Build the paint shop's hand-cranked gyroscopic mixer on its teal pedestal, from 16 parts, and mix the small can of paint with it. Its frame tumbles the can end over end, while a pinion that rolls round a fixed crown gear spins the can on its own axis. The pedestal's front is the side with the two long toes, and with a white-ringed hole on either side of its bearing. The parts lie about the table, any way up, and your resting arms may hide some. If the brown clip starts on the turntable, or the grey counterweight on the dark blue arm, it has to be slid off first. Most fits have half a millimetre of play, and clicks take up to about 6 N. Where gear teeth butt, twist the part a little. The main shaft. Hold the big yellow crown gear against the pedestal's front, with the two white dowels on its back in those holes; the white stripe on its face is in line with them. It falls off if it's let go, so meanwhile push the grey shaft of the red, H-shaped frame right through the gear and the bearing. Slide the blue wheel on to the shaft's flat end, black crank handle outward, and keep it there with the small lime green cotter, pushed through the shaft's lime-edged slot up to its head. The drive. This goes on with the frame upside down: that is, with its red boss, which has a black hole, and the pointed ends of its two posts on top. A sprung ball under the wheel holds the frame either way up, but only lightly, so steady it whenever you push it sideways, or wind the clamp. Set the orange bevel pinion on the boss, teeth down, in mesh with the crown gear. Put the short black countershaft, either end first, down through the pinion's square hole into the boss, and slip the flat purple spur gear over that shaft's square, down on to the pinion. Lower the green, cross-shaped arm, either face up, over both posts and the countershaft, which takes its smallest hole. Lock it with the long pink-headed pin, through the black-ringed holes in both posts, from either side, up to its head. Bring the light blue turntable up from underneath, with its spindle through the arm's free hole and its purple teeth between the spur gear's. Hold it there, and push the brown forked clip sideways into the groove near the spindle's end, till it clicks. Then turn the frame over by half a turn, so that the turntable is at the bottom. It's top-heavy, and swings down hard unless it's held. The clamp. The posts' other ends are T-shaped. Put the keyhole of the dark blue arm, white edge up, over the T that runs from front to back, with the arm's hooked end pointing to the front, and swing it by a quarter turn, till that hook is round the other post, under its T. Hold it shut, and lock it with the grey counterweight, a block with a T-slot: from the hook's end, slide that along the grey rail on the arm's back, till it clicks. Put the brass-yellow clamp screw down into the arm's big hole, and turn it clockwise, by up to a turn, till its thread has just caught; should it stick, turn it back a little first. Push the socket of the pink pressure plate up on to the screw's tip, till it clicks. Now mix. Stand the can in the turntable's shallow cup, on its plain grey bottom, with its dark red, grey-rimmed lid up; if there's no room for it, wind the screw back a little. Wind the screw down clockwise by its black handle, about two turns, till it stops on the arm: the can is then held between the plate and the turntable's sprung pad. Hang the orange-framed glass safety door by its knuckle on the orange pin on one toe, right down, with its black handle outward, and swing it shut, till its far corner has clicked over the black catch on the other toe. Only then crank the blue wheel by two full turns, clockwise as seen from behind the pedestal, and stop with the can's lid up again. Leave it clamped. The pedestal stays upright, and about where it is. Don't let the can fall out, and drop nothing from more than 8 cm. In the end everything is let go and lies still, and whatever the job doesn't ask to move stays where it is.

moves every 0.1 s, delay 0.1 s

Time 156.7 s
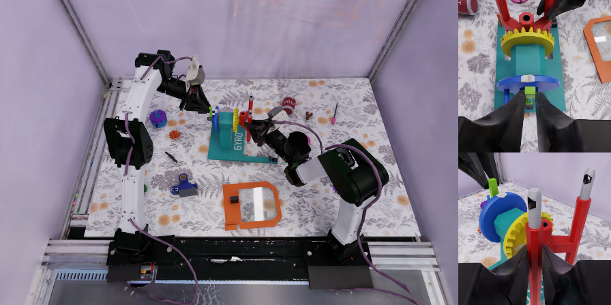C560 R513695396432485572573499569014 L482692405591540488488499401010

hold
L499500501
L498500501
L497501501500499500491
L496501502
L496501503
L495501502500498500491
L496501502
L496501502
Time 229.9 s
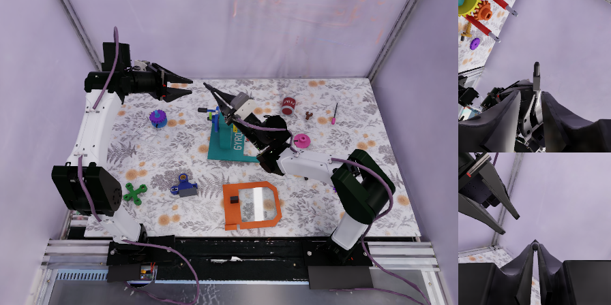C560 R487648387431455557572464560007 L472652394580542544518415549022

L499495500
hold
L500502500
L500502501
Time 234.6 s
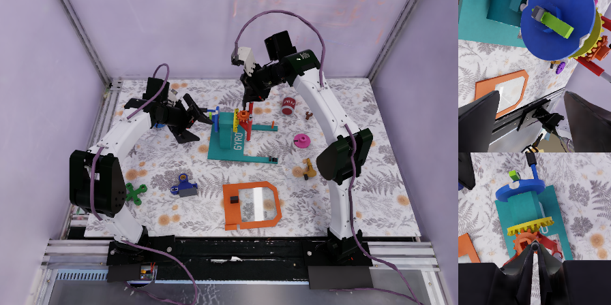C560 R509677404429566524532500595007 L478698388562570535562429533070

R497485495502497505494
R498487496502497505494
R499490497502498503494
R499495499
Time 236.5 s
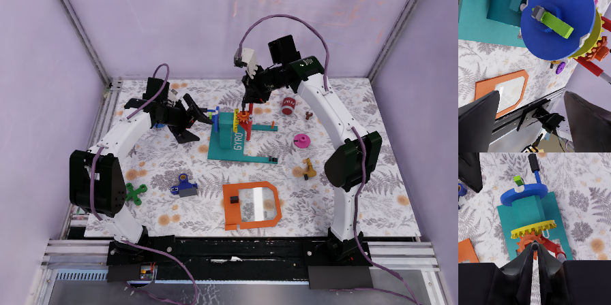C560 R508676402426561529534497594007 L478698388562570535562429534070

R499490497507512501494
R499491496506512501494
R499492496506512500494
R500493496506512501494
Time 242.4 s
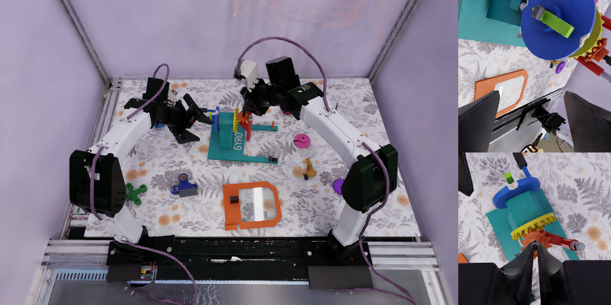C560 R509679399433558546551490586007 L478698387562570535562429534070

R499500509
R499500509
R499500509
R499500509
R499500509
R499500509
R498500507
R499500504
R500500502
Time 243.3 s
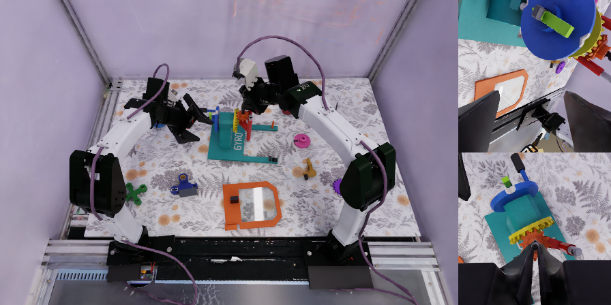C560 R508680400433557547551490586007 L478698387562570535562429534070

hold
hold
hold
hold
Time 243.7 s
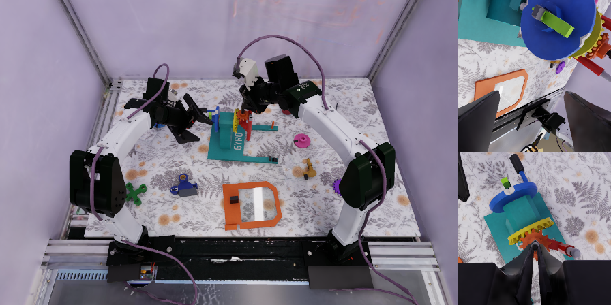C560 R508679401432557547551490586007 L478698387562570535562429534070

hold
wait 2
R500501499500502501494
R500502499500504502494
R500503499500506503494
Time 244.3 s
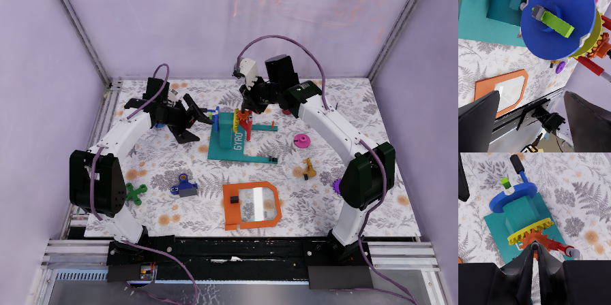C560 R508679401432556547551489586007 L478698387562570535562429534070

R502506498500507504494
R502506496499506503494
R502501496500505503494
R502502495499504502494
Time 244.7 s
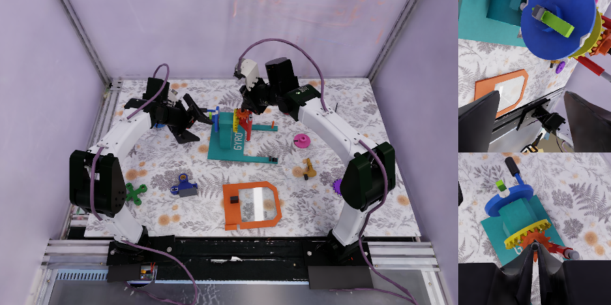C560 R508681402433554550554490584007 L478698387562570535562429534070

R502503495499503501494
R502504495
R502505495
R502506495
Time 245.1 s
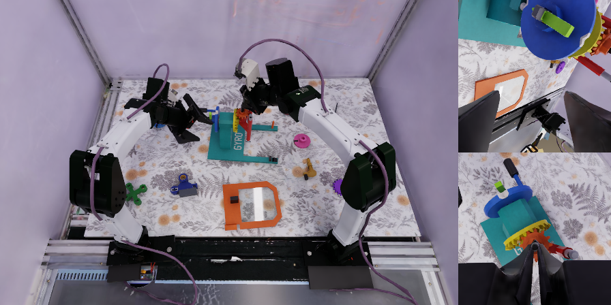C560 R508681402433554551555490583007 L478698387562570535562429534070

R501507495
R501507494
R501507494
R502507495
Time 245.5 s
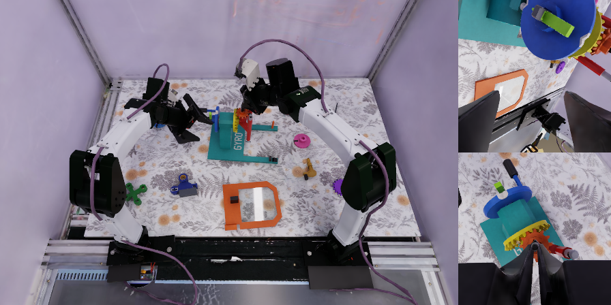C560 R508681402432553551555490583007 L478698387562570535562429534070

R502507495
R502507495
R502507495
R502506496498502499494
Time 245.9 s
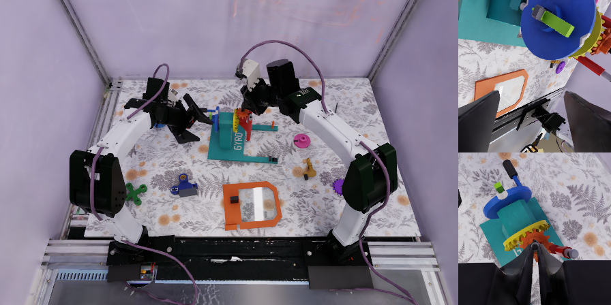C560 R508681402432552552556490583007 L478698387562570535562429534070

R502506496498502499494
R502506496498501498494
R502506496498500498494
R501506496497500498494
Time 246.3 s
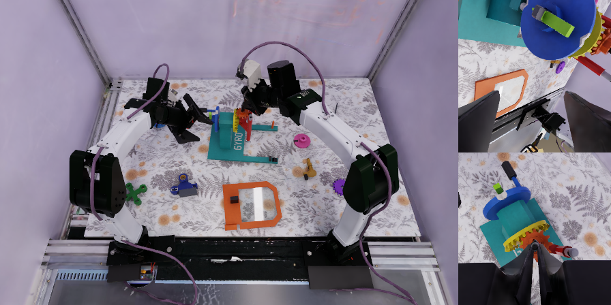C560 R508681402432551553557490582007 L478698387562570535562429534070

R501506496497500498494
R501506496497500498494
R501506496497500498494
R501506496497500498494
R501505497497500498494
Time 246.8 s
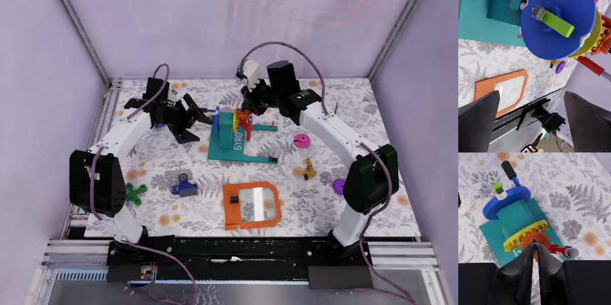C560 R508681402433551553557490582007 L478698387562570535562429534070

R501505497
R501505497
R501504498
R501504499
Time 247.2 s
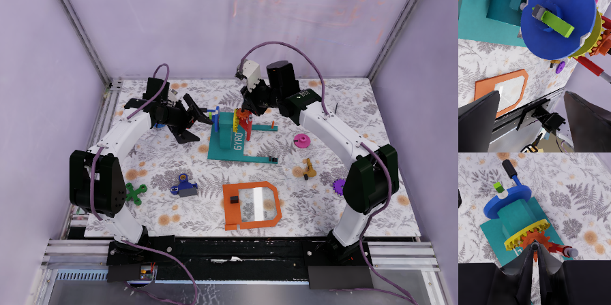C560 R508681401433552553557490582007 L478698387562570535562429534070

R501504500
R501504500
R500503500
R500503501
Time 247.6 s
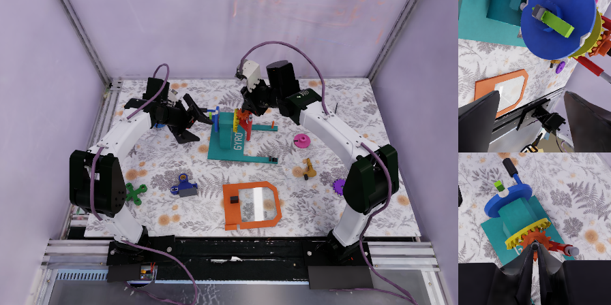C560 R508681401433553552557491582007 L478698387562570535562429534070

R500503501
R500503501
R500503501
R500503501
R500503501
R500503501
R500501501500498500494
R501499500501497500494
R502500501501495499494
R502500500501494499494
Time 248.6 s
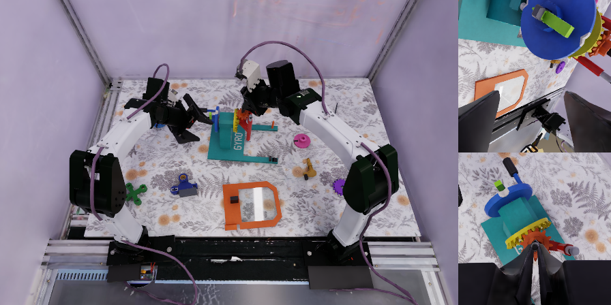C560 R508681401433553552556490582007 L478698387562570535562429534070

R501500499500492498494
R500500498500492499494
R500501498500493499494
R500496501502495501494
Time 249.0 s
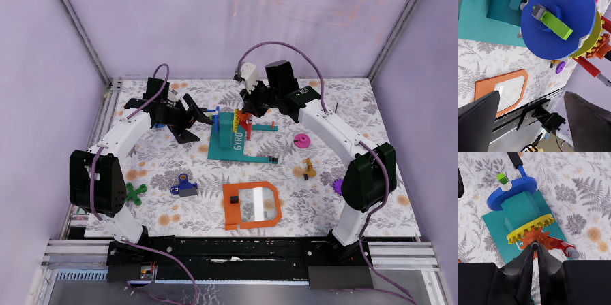C560 R508683400433557547552490585007 L478698387562570535562429534070

R500493501503496502494
R500494501502497502494
R500494501502497503494
R500495501502497502494
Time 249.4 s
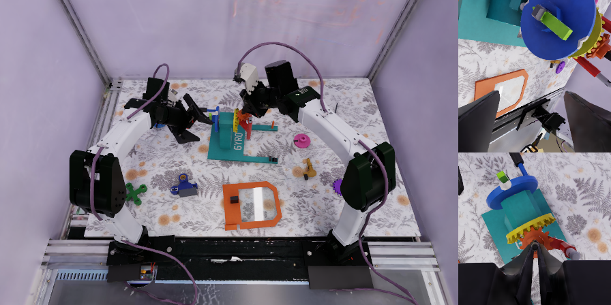C560 R508683400433557547551490586007 L478698387562570535562429534070

R500495501502497502494
R500496501502497502494
R500495501502497502494
R500495501502497502494
R500496501502498502494
R500495501
R499496501
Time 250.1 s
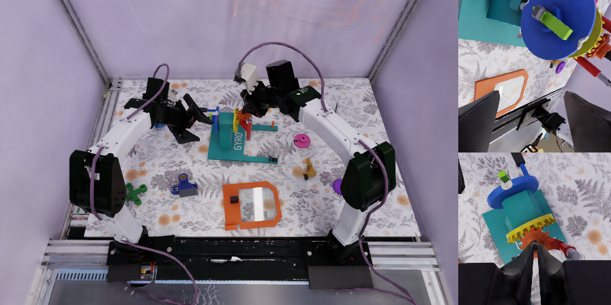C560 R509683400431557546549490587007 L478698387562570535562429534070

R499496501
R499496501
R499496501
R499496501
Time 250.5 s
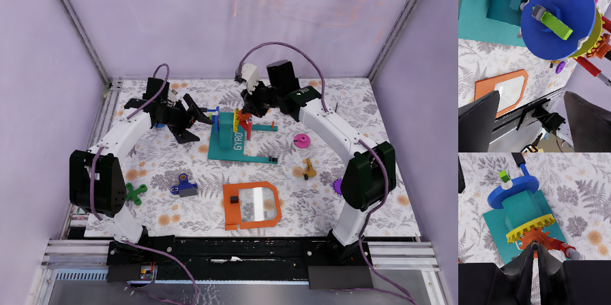C560 R509684400431556545549490587007 L478698387562570535562429534070

R499496500
R499495500
R499495500
R500494500
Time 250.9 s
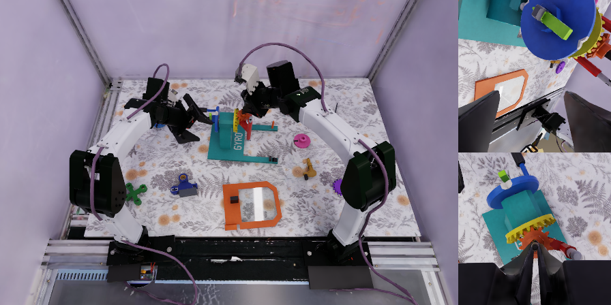C560 R509684400431556545549490587007 L478698387562570535562429534070

R500494500
R500498500
R499501499503499501494
R499502499503499501494
R499504498504499501494
R498505498505499501494
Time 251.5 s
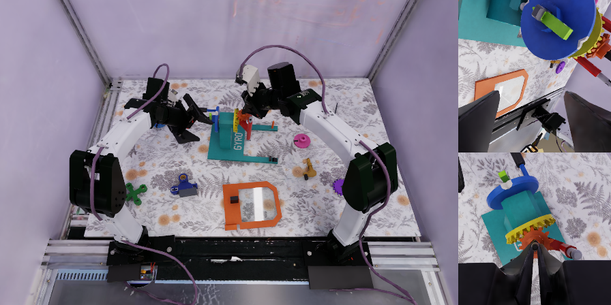C560 R509684400430554547549488586007 L478698387562570535561429534070

R499507499504499501494
R499508501
R499508501
R498508501
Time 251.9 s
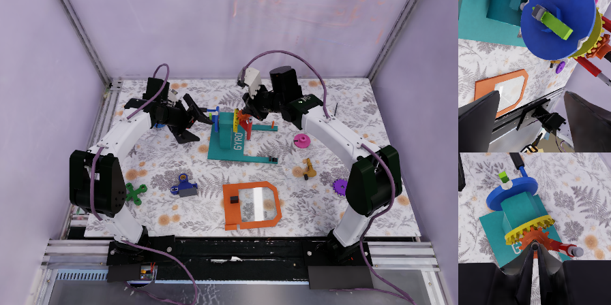C560 R509684400429551549549486586007 L478698387562570535561429534070

R499508501
R499507501
R499507501
R499507501
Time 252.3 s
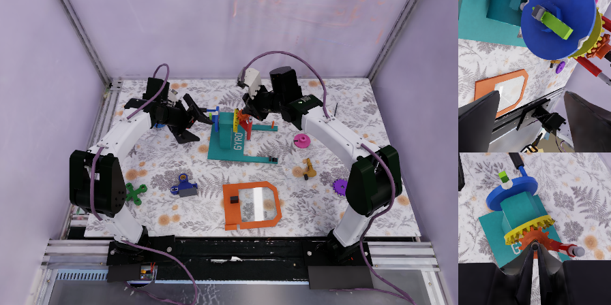C560 R509685400429551549549485586007 L478698387562570535561429534070

R499507501
R499506501
R499506501
R499506501
R499506501
R499506501
R499506501
R499506501
R499506501
R499506501
R499503500
R500501500500500500494
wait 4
R500501500500500500514
R500501500500500500505
hold
R499491502502500501495
R499485502503500502500
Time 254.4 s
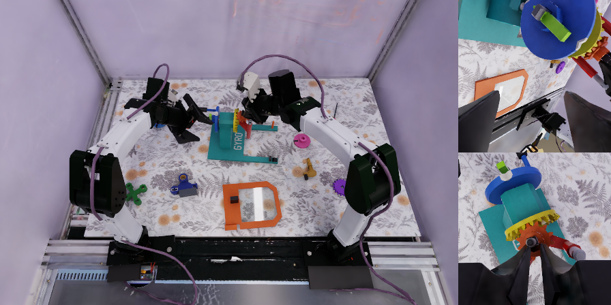C560 R509689399430553547548487587013 L478698387562570535561429534070

R499485502503500502500
R499486502503500502500
R500481501503500502500
R502476500503500502500
R505466498503500502500
R507457496503500503500
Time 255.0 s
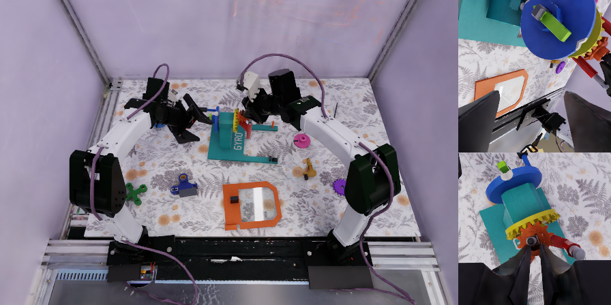C560 R509687399430554547548487587011 L478698387562570535561429534070

R509453493503500503500
R509453489503500503500
R509463490503500502500
R508472493503500502500
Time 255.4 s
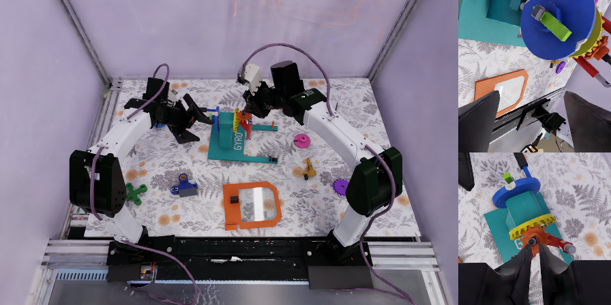C560 R510679398429553547547487587011 L478698387562570535561429534070

R506482496502500502500
R505486498
R505485499503501502500
R504484500503501502500
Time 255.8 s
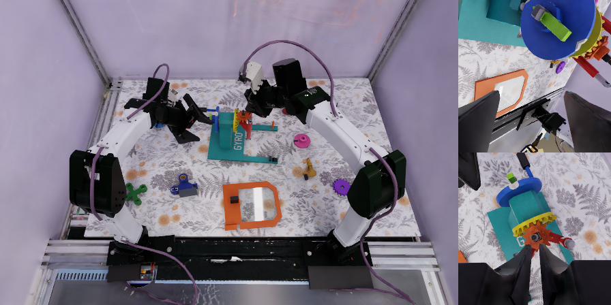C560 R511677396430554546547487587011 L478698387562570535561429534070

R503484500504500502500
R502486500503500502500
R501490500503500502500
R500496500
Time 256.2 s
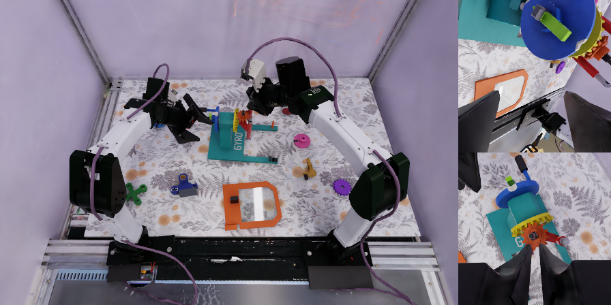C560 R512673396429551548548486587011 L478698387562570535561429534070

hold
R499503502
R499504502
R499503502
R499504502
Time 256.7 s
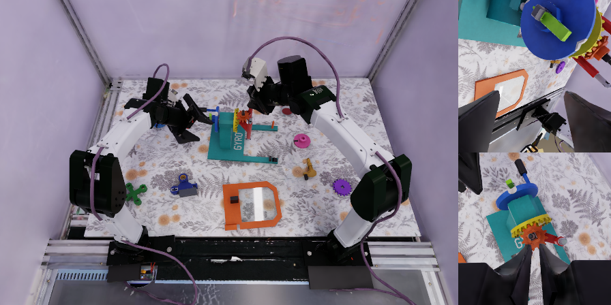C560 R512672396429550549548485586011 L478698387562570535561429534070

R499505501
R499505500
R500506500
R500506499
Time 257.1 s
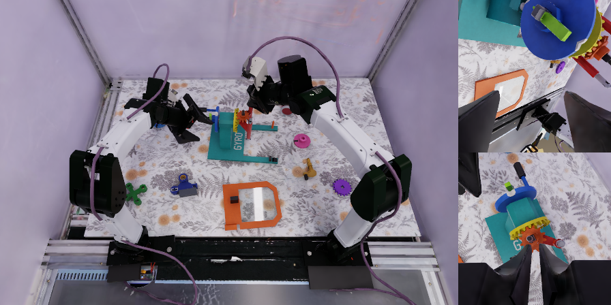C560 R512672396428549549548484586011 L478698387562570535561429534070

R500506500
R500504500
R500503500
R500502500
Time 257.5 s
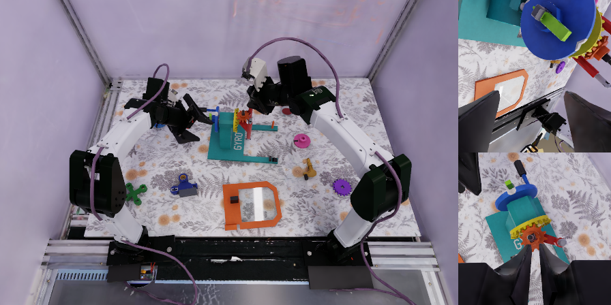C560 R512673396428550549548485586011 L478698387562570535561429534070

R499502500
R500502500
R500502500
R500502500
R500502500
R500502500
R500502500
R500502500
R510504497499502499500 L501502500503501502500
R521505494498504499500 L502503500506502504500
R534507490498506498500 L503505501510503507500
R544500486499508499500 L504506502514504509500
R547492481501509500500 L503506504517504510500
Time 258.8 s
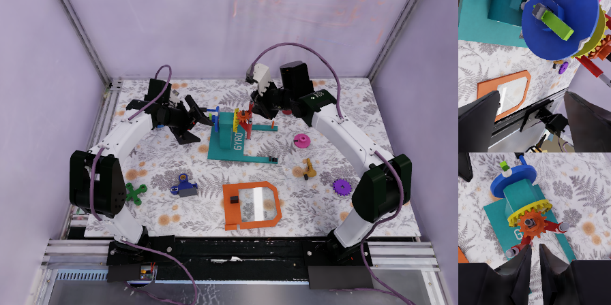C560 R519679395432555549552488585011 L479700387561571536565430529070

R533488484502506500500 L501503506514502508500
R531494482501505500500 L500503508515502508500
R531502481499506499500 L500502510516502509500
R540512477497508498500 L501504508518503510500
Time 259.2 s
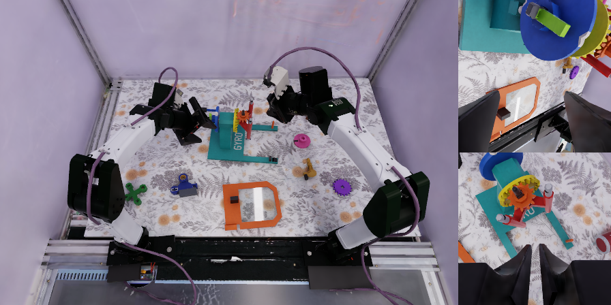C560 R529679391436555554558488581011 L480701387557570542570431519070

R531504482499506498500 L501502507515502508500
R530503485499507498540 L501500508516502508500
R532507487499508498540 L500499510517501508500
R540516485497511498540 L501500510518502510500
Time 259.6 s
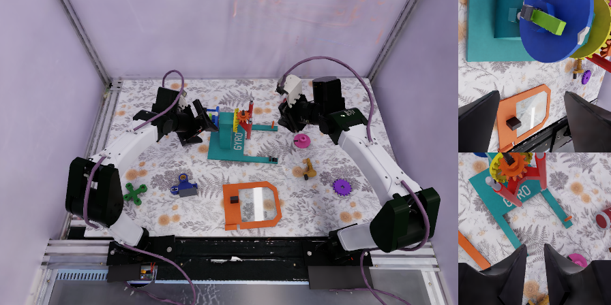C560 R539682386441557557563489577049 L481703387554569549575435509070

R545519487496513497535 L501499509519502510462
R544517490496514497530 L501497511521502510462
R543517492496514497517 L500496511521501510472
R532514493497511497500 L499495511517500508500
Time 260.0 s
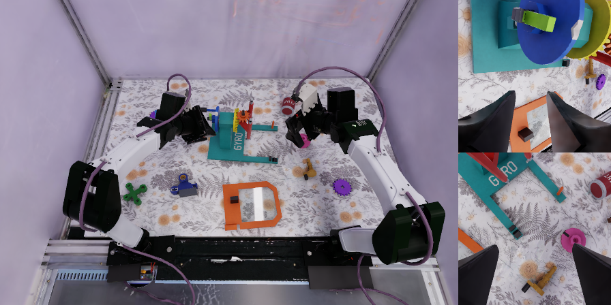C560 R552689384449560562573492568083 L482704387550566556581441497032

R532515491496511497500 L500493511517500508500
R533515490496512497500 L499493511518499508500
R540519488496515497500 L499494509519500509500
R532514490497512497500 L499493508516499507500
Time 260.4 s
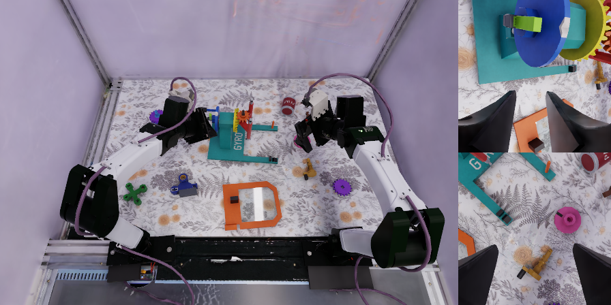C560 R562695381457564564580494560084 L483704387547562563584447488032

R530514488496512498500 L499490510517499507500
R531514488497513498500 L498489510518498507500
R539520484495516498500 L499490508520499508500
R531515486496513498500 L498490508516498506500
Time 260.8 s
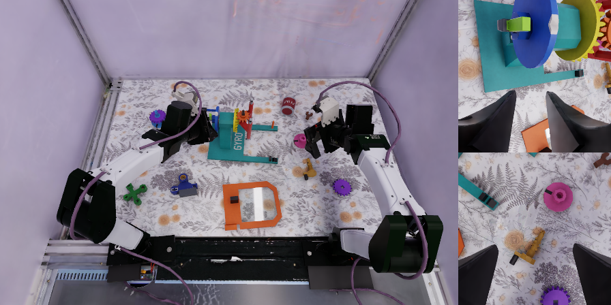C560 R571702378466568565586495551084 L484704387545557569587455481032

R528513486497513498500 L498488509517498506500
R528515484496513498500 L497486509518497506500
R534521479495516499500 L498487507520497507500
R528514484496514499500 L498488506517497506500
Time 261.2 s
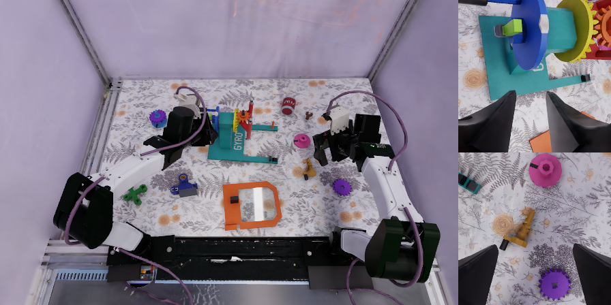C560 R578706374473571565590496543084 L484703387542551575589461476032

R526515482496514499500 L499486511518496506500
R525516481496514499500 L500486514519495506500
R531522475495516499500 L501488514520495507500
R525516481496514499500 L500490512516495505500
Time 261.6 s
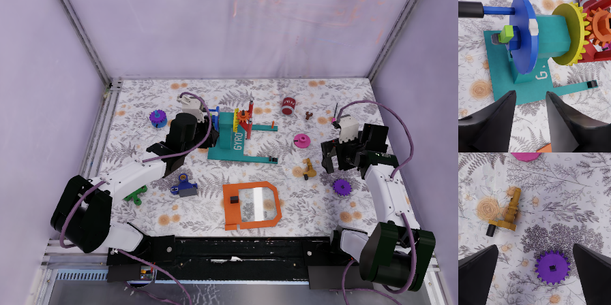C560 R587714367482575564596498529084 L485701388539542582591471471032

R523516480496513499500 L501491513517494505500
R522516479496514499500 L501492515518493505500
R525521473495516499500 L504495514518493506500
R520515480496513499500 L502498513514494505500
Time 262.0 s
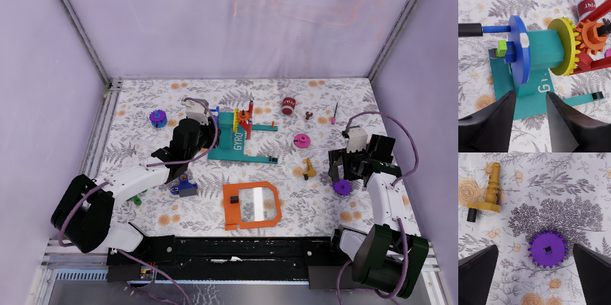C560 R593720360490578562599500517084 L487699390536531588593480469032

R516511484497511499500 L501497511517492505500
R513510486497510499500 L501494509521490506500
R511508488498509499500 L502494503524488507500
R508504492498506499500 L501492500526485507500
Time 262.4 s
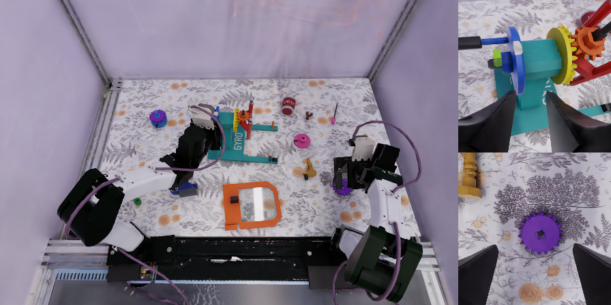C560 R597725355495580559600500508084 L490700390532520593595490469032

R505499498500504499500 L493488497524483504500
R505497499500503499500 L488484496522483501500
R505497499500503499500 L485483495518484499500
R504497499500503499500 L485485495515486498500
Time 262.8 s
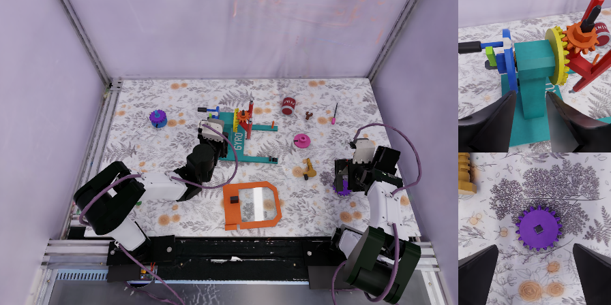C560 R597725355496580559600500507084 L491699388522503597597501477032

R503497499 L487490496511488499500
R502497500 L488496495508490499500
R501498500 L488499494506491500500
L489502493505492500500
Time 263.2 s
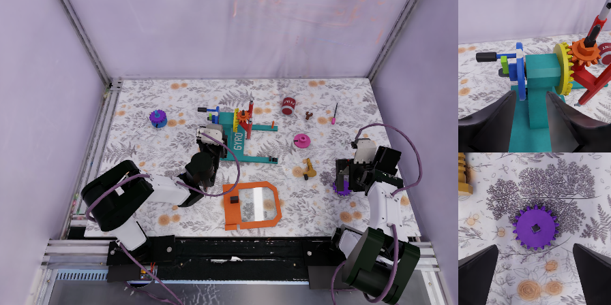C560 R598725355498580559600499505084 L489696386515493599599501485032

L491504494503493500500
L493504497502494500500
L494505499501496501500
L495506500500497501500
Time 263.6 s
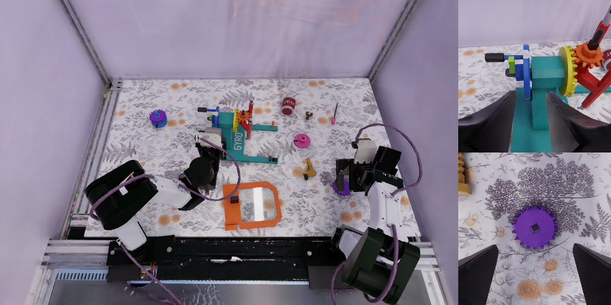C560 R598725355498580559600499505084 L487695385511489599599500489032

L496508500499497501500
L496510500499497502500
L497509500499498502500
L499506499
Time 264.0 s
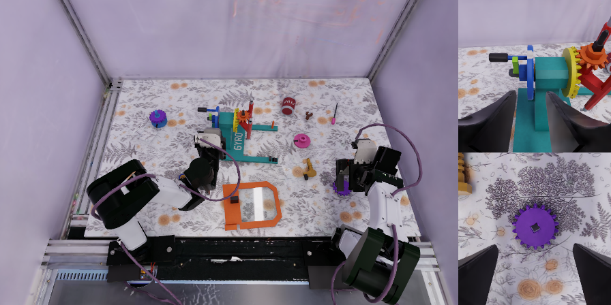C560 R598725354498581559600499505084 L486696385509490599600501491032

R500498501 L500501499
L500498500
hold
hold
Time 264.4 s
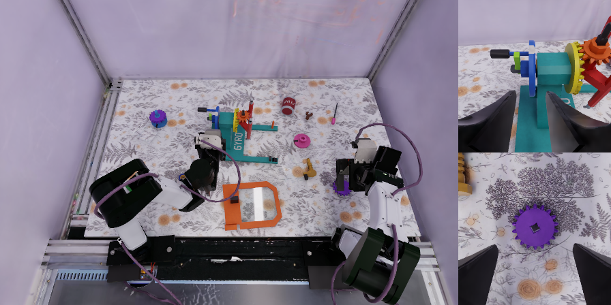C560 R598724355498581559600499505084 L486697385509490599600502492032

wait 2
L500501507500500500508
L501503514500500500508
L502505520500500500506
L503504524
